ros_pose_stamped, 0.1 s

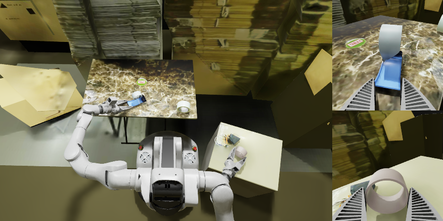R 292 -536 -110, 76 -59 -26, -64 -73 -23, 94. L 617 307 19, 51 -65 -56, -79 -62 0, 54. Camera -140 5 1311, 48 1 -88, 2 -100 0
right_pose: {position: {x: 0.2919, y: -0.5364, z: -0.1103}, orientation: {x: 0.717, y: -0.344, z: 0.593, w: 0.126}}
right_gripper: {position: 0.0937}
left_pose: {position: {x: 0.6170, y: 0.3075, z: 0.0194}, orientation: {x: 0.794, y: -0.387, z: 0.421, w: 0.207}}
left_gripper: {position: 0.0541}

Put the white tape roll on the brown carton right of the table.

right_pose: {position: {x: 0.2924, y: -0.5351, z: -0.1127}, orientation: {x: 0.716, y: -0.346, z: 0.593, w: 0.124}}
right_gripper: {position: 0.0869}
left_pose: {position: {x: 0.6168, y: 0.3074, z: 0.0193}, orientation: {x: 0.794, y: -0.387, z: 0.421, w: 0.207}}
left_gripper: {position: 0.0341}
